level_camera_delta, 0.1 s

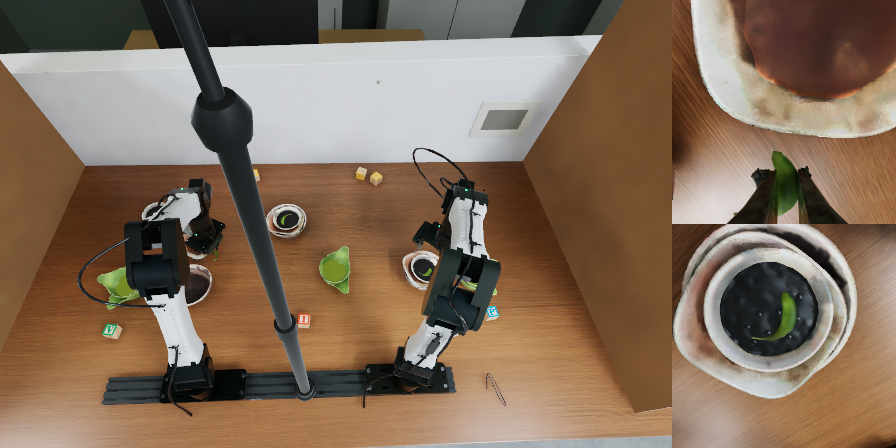R 287 851 466, 0 100 0, 80 0 -61, 100. L -349 947 538, -4 100 0, 40 1 92, 10. Camera 995, 2 83 56, 100 -2 0

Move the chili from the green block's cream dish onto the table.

R500500500500500500501 L522484489504507496490
